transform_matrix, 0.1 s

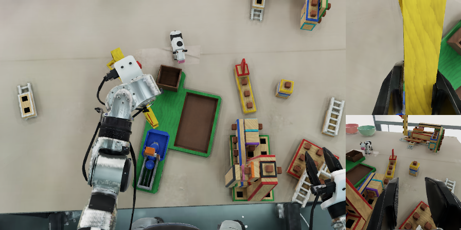R 230 -292 162, 96 20 -20, 21 -98 1, 33. L 401 81 65, 27 13 -95, 45 -89 1, 21. Camera 78 5 928, 31 -1 -95, -2 -100 0
right matrix: 0.193 0.209 0.959 0.230 0.049 -0.978 0.203 -0.292 0.980 0.008 -0.200 0.162; gripper: 0.033
left matrix: 0.848 0.453 0.274 0.401 0.433 -0.891 0.133 0.081 0.305 0.005 -0.952 0.065; gripper: 0.021

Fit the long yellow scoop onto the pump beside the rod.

right matrix: 0.199 0.218 0.956 0.233 0.063 -0.976 0.209 -0.291 0.978 0.018 -0.208 0.166
left matrix: 0.805 0.461 0.372 0.416 0.414 -0.887 0.204 0.094 0.424 -0.010 -0.905 0.091; gripper: 0.000
